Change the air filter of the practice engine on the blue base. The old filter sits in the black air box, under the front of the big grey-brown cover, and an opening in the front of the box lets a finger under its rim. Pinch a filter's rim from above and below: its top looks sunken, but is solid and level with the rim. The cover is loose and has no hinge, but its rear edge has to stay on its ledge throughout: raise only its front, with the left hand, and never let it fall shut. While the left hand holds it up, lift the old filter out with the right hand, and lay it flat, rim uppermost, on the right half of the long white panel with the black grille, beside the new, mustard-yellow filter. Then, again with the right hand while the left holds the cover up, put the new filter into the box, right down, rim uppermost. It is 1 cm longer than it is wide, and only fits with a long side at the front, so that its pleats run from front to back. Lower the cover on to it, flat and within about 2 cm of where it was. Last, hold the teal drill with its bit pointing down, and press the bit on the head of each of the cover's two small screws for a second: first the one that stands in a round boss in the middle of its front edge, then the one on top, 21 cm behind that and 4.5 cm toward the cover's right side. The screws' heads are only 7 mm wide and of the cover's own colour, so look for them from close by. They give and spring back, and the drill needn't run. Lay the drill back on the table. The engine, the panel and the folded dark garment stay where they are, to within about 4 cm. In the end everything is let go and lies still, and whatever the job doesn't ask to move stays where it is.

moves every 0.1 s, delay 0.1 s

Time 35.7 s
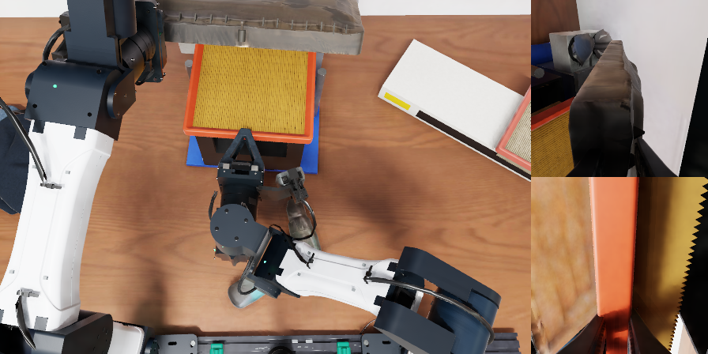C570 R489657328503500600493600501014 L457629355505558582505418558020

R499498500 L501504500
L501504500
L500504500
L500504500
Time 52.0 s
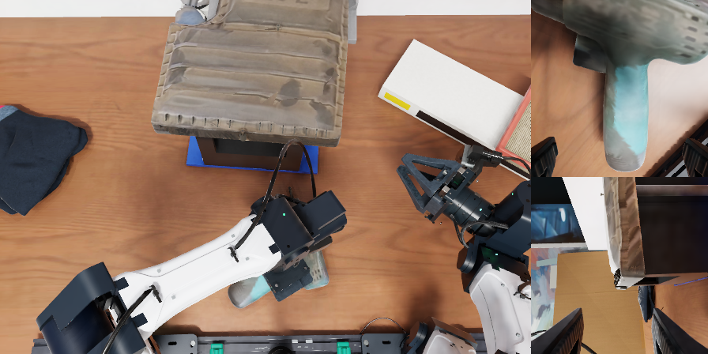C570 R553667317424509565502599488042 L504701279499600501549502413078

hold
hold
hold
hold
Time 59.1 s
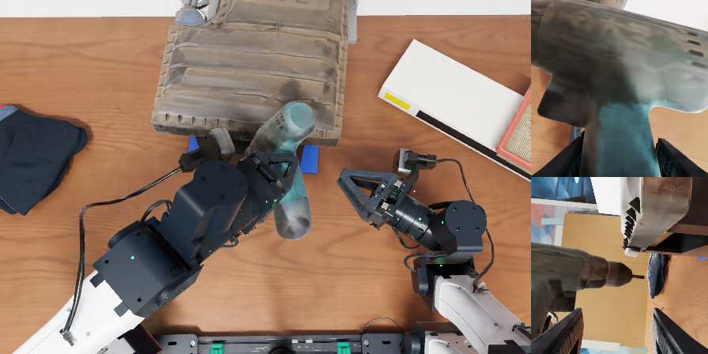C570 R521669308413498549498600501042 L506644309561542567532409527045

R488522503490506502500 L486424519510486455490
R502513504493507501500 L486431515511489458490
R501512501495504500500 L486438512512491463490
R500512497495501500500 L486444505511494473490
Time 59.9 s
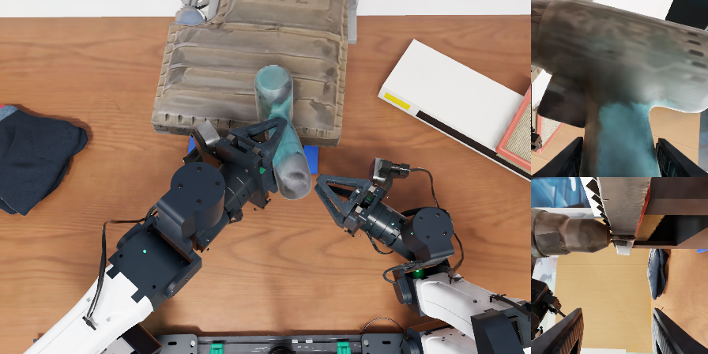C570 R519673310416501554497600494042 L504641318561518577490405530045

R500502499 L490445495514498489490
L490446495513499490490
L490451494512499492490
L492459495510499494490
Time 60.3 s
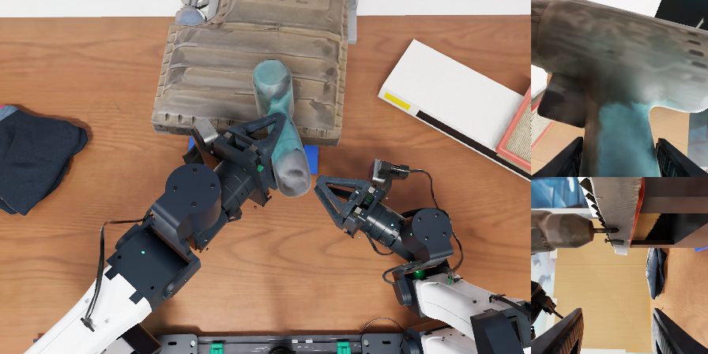C570 R518674309416501554497600493042 L503636318561512578485405526045

L496465496508500495490
L499475497506500497490
L500488498503500499490
hold
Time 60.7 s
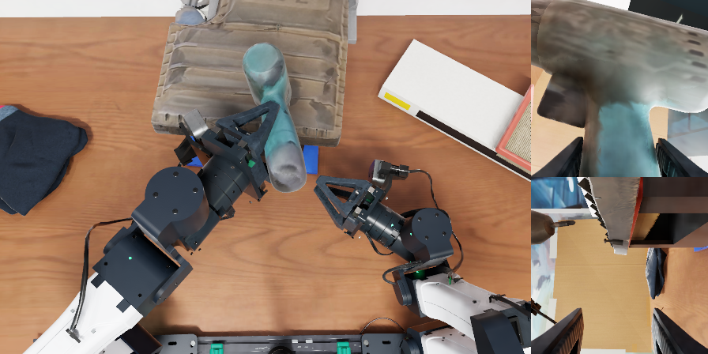C570 R518674310416501554497600492042 L502626317561502579479404518045

L502505501
L502506501
L502506501
L502506501
L501506501
L501505502
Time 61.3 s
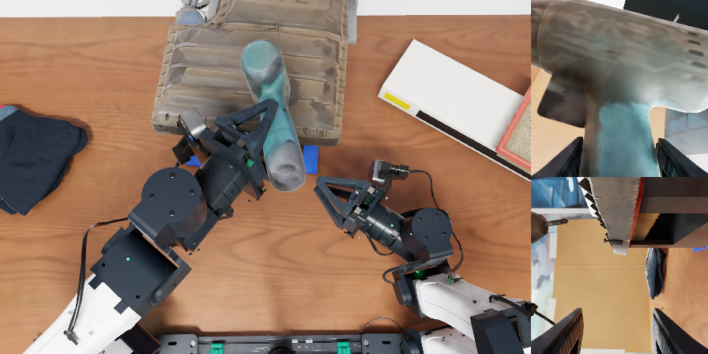C570 R518674309416501554497600493042 L501626317560502580480404518045

L501505501
L501504501
L501504501
L501504501
L501504501
L501503501
L501503501
L501502500
hold
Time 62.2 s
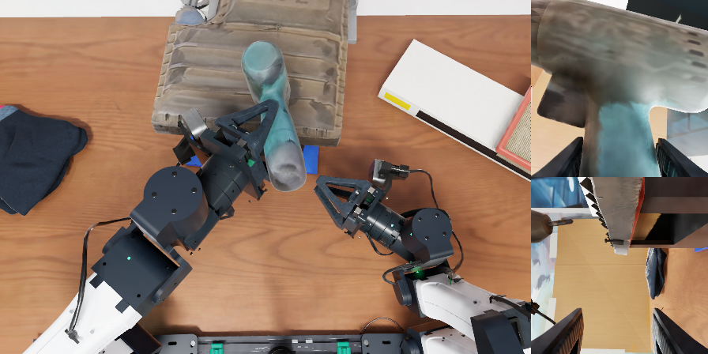C570 R518674309416501554497600493042 L502627317560503580480404519045

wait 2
L491499498499500503490
L483498497499500505490
L479493495500501506490
L483479493504501501490
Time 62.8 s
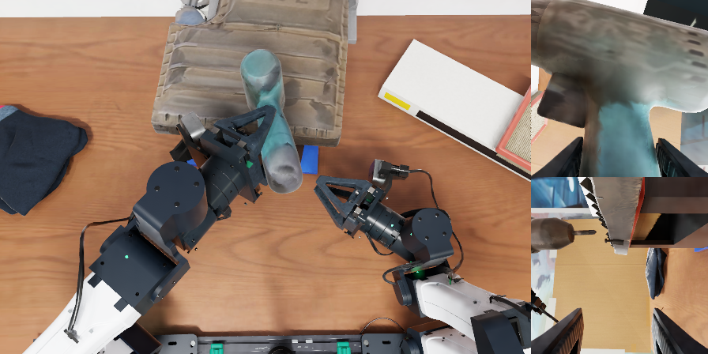C570 R518674309416501554497600493042 L499634318559515579488404527045

L485468489507502499490
L489465487507503499490
L488468488506503499490
L488472490506502499490
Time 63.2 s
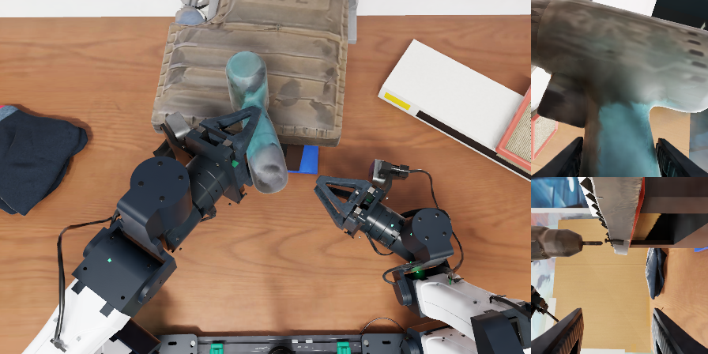C570 R518674309416501554497600493042 L495631317559516579491404526045

L489475491505502500490
L489477491505502500490
L490477491505502500490
L492477491506502499490
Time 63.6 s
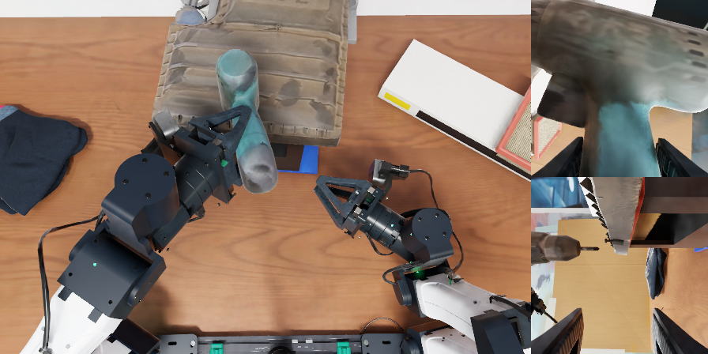C570 R518674309416501554497600493042 L491631317558518579494404527045

L495476491506502498490
L497477492506503498490
L498479492505502498490
L497480493505502498490
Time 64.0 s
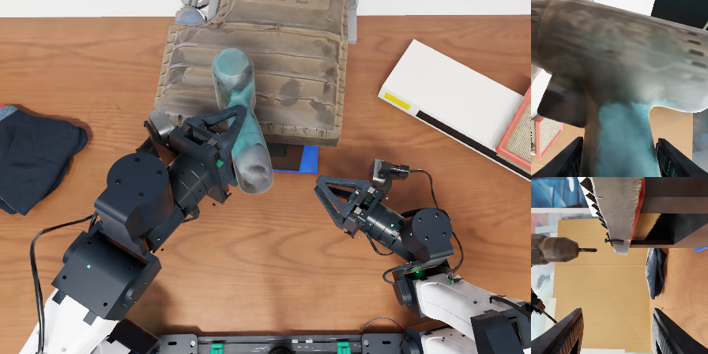C570 R518674309416501554497600493042 L491630316558518579494404526045

L497481493504502498490
L498482494504501498490
L499486495503501498490
L500494498
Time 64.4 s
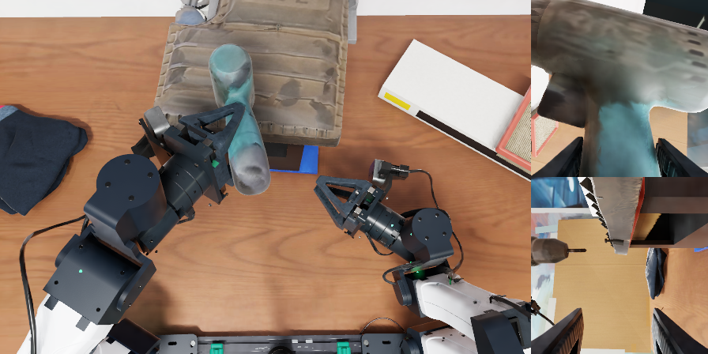C570 R518674309416501554497600493042 L490624315560513579493403522045

hold
L501505502
L501506502
L501505502
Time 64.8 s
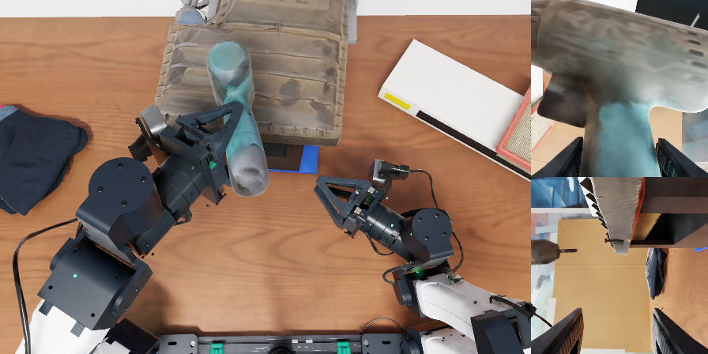C570 R518674309416501554497600493042 L490624314560513579492403521045

L501505502
L501505502
L500505502
L500505502
L501505502
R484500500500510501500 L501507503
R469500500500520501500 L500509504
R464500504500532500500 L500511505
R473499515500542501500 L500513506500499500490
R479499523500549501500 L501516506
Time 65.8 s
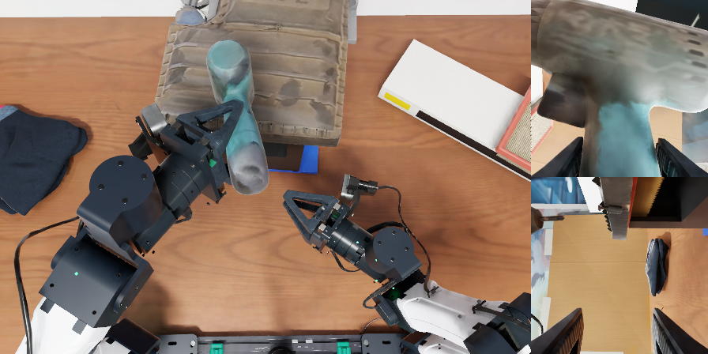C570 R501676302421503561498600493042 L490623315560511579491402520045

R480495528501552501500 L501522506497499502490
R481493525502552502500 L500525506496499502490
R483493521502551503500 L500524507497499502490
R482495515501550502500 L500523507497499502490
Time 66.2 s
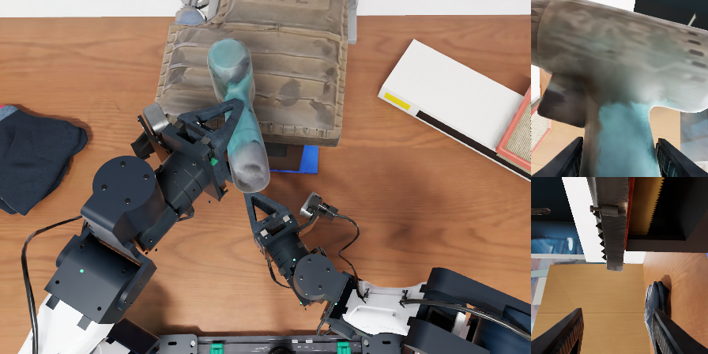C570 R486675307450502587497600496042 L490625316560511580491402520045

R481497510501548502500 L500522506497499501490
R494498507501536502500 L500519504
R508501504500524501500 L500517503
R513502503500515500500 L500515502
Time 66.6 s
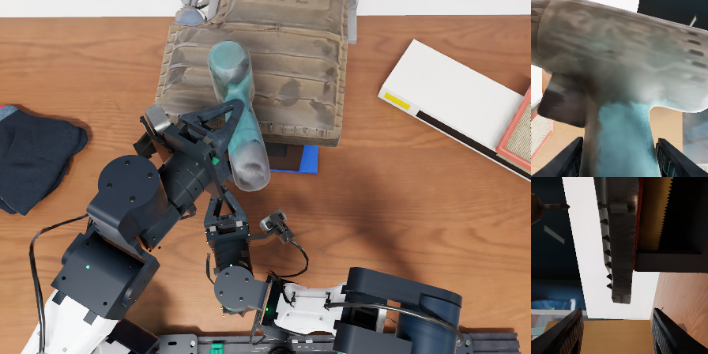C570 R479674310482501598495600498042 L490627317559511580491402520045

R507501503500509501500 L500514502
R501500502500505501500 L500514502
R499501502500503501500 L499513502
R498501501 L499507501
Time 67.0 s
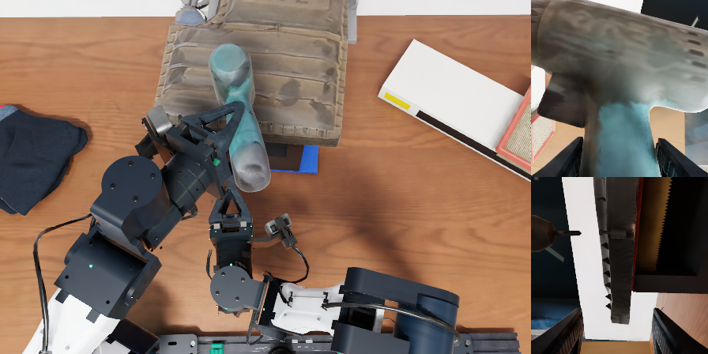C570 R482674310489501599495600499042 L490630317559513580492403522045

R499502500
hold
hold
hold
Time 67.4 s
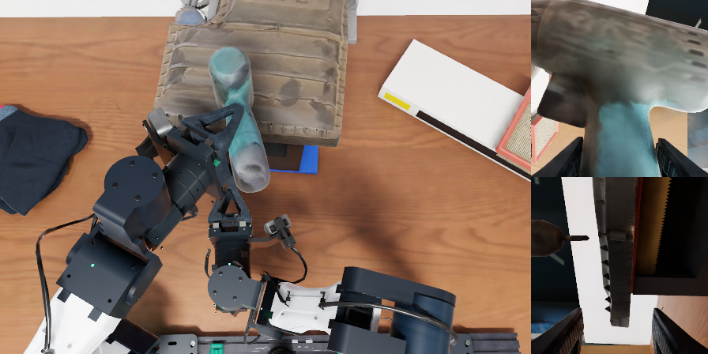C570 R482674311490501600495600499042 L490631318559514580492403523045

L502499499
L504500498501501500490
L503500498
L502500499
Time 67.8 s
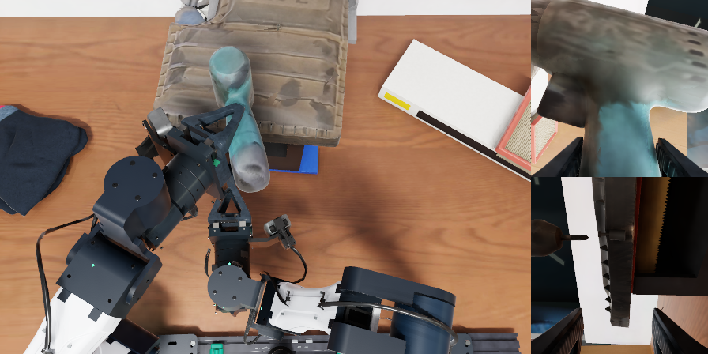C570 R482674311490501600494600499042 L490631318559513580492403522045

L502501499
L502501499
L502501499
L502501499
L502501499
L502501499
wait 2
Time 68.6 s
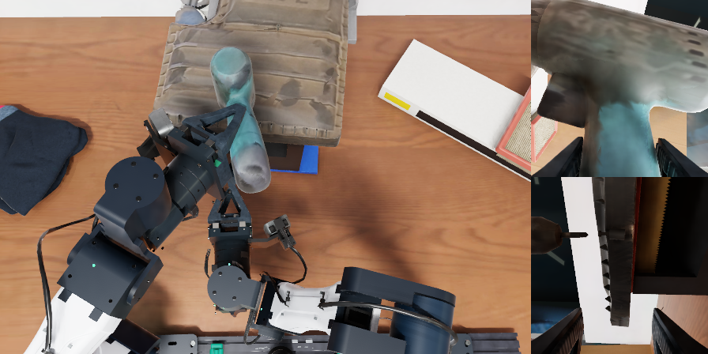C570 R482674310490501600494600499042 L491631317559513580492403522045

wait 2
L501503502499500501490
L502505503
L503508505498500502490
L503509505497500502490
L502509505497500502490
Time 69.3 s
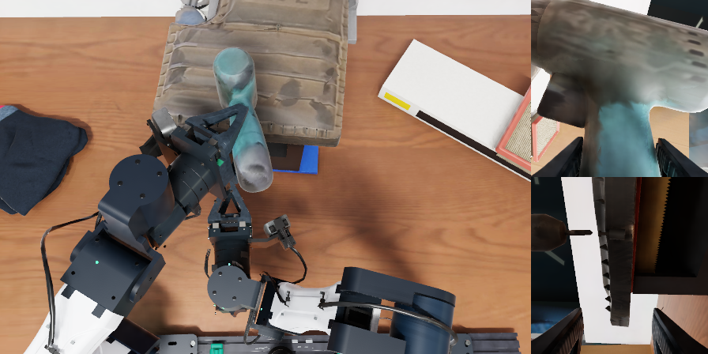C570 R482674310490501600494600499042 L491633319559515579493403524045

L502508505497500502490
L502507504
L502508504
L502508505497500502490
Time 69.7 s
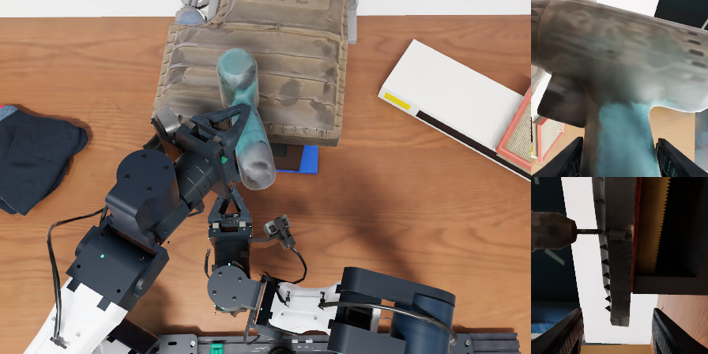C570 R482674310490501600494600499042 L492635320559517579494404526045

L502509505497500502490
L502507504
L501506503
L501506503
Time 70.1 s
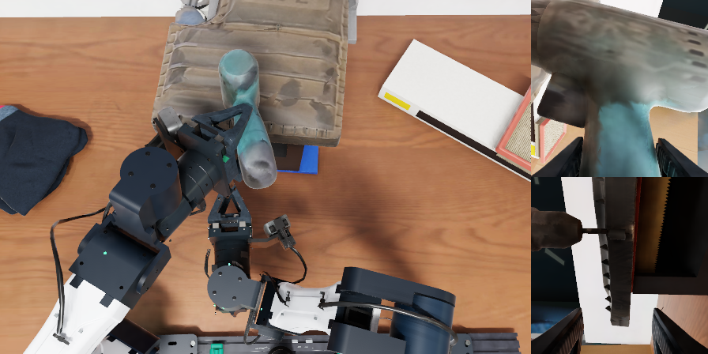C570 R482674310490501600494600499042 L493636320559518578495404527045

L501506503
L501505503
L501506503
L501505503
L501505503
L501505503
L501505503
L500505503
L500505503
L500504502
L500504502
L500504502
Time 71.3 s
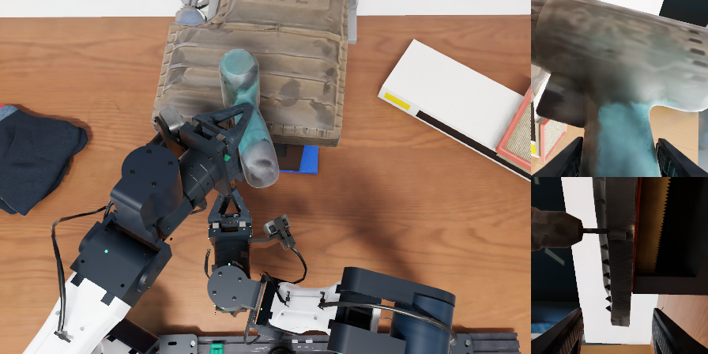C570 R482674310490501600494600499042 L493636320560519578495404527045

L499504502
L499504501
L499504501
L499504501
L498504501
L498504501
L499504501
L499504501
R523497499500496500500 L499492501
R546494498500491500500 L499480501
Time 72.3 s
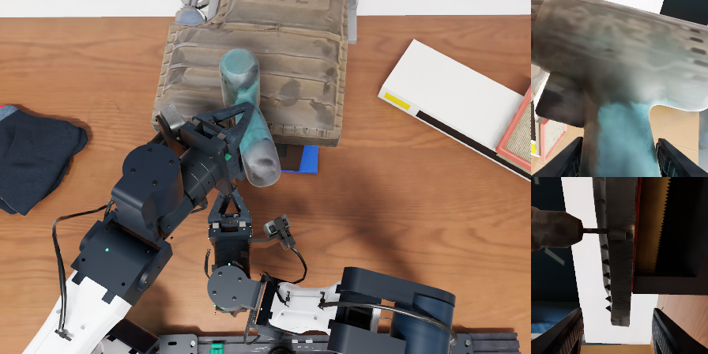C570 R482675310489501599495600498042 L493636321560520578496404528045

R564488497500488501500 L499468500
R568482500501487503500 L497458497502499498490
R564484499501484503500 L496447494505499496490
R562488497501483502500 L495437492507499494490
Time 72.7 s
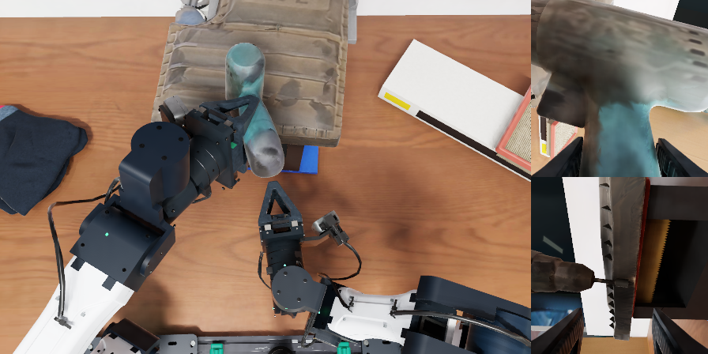C570 R506671310479502598495600497042 L494635323558530576502407536045

R559489495501481501500 L495428492509500493490
R557489493501480502500 L497417492512501491490
R553487495502477503500 L502412503514502489490
R547485496503474504500 L506416514515502489490
